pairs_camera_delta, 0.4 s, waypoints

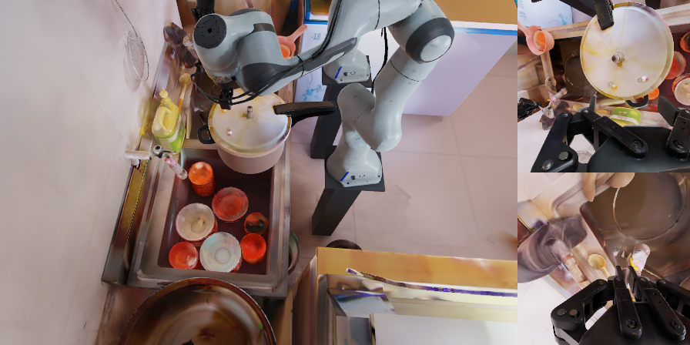R -234 -608 1436, -15 64 75, 84 49 -25, 13. L -82 -249 1000, 4 9 99, -13 99 -9, 87. Camera 1211, 1 -46 -89

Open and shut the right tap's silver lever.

R: position x=+15 y=+14 z=-7 rotation rx=+0.4 ry=+10.0 rz=+19.8 grip=-13 | L: position x=+0 y=+0 z=+0 rotation rx=+0.0 ry=+0.1 rz=+0.0
